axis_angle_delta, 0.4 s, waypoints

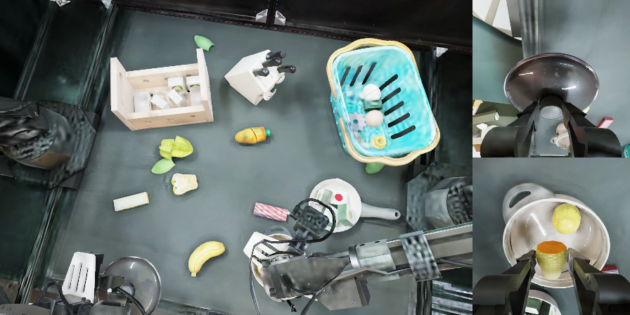R -169 -107 59, 6 -13 -99, 40 91 -10, 33. L -268 182 128, 4 -41 -91, 100 7 1, 26. Camera -128 -4 720, 24 4 -97, 17 -99 0

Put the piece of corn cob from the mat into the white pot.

right position: 0.2 -0.1 -0.9; rotation: -0.63 -0.69 -0.36 1.0; gripper: 0.0
left position: 0.0 0.0 0.0; rotation: 0.46 0.01 -0.89 0.1; gripper: 0.0
